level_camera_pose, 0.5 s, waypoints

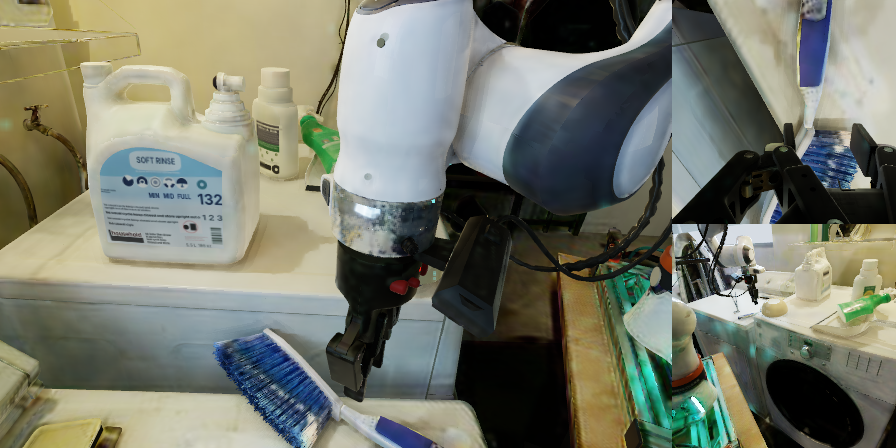R 47 332 292, 0 100 -1, -47 -1 -88, 45. Camera 339, 2 47 88, 100 -5 0
R512583323500600499453499412045

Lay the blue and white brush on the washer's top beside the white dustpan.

R511602323500600500452500412044
